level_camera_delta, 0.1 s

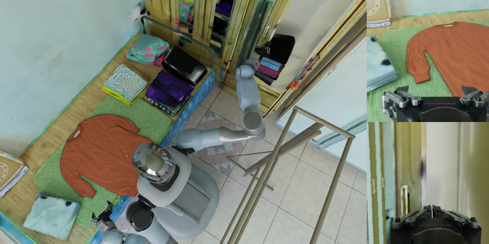R 522 999 940, 62 -1 78, 78 0 -62, 4. L -522 1449 35, -53 61 58, 73 0 68, 103. Camera 1613, 0 92 39, 100 0 0

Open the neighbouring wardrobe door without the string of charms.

R532503505499483501496
